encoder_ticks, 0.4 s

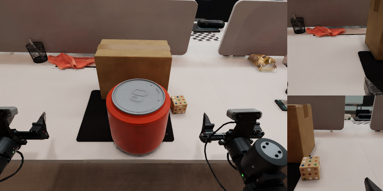R joints 6 2 0 2 3 1, 247 -285 158, 100 6 -4, 6 -100 -2, 87. L joints 1 2 0 -1 -2 1, 248 302 149, 100 1 -9, 1 -100 -1, 87. Camera -93 -33 547, 74 -3 -67, -1 -100 3
2119,2074,2048,2069,2077,2055,87,2059,2068,2045,2032,2024,2061,87

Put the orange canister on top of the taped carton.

2021,2159,2067,2133,1920,2052,87,2135,2184,2060,2133,2175,2068,87
